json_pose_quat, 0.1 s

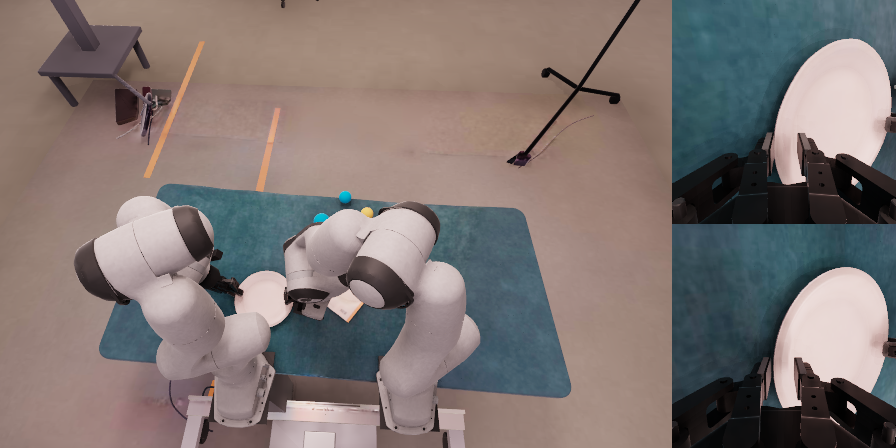R 217 122 34, 5 53 -85, 9 84 53, 22. L 245 319 34, -6 -52 -85, -8 -85 53, 22. Camera -198 -39 1205, 53 2 -85, 4 -100 0
{"right": {"position": [0.217, 0.122, 0.034], "rotation": [0.010, 0.050, 0.959, 0.277], "gripper": 0.022}, "left": {"position": [0.245, 0.319, 0.034], "rotation": [0.274, 0.961, -0.047, -0.016], "gripper": 0.022}}

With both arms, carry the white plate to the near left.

{"right": {"position": [0.221, 0.118, 0.034], "rotation": [0.013, 0.049, 0.961, 0.272]}, "left": {"position": [0.244, 0.320, 0.035], "rotation": [0.274, 0.961, -0.047, -0.015]}}
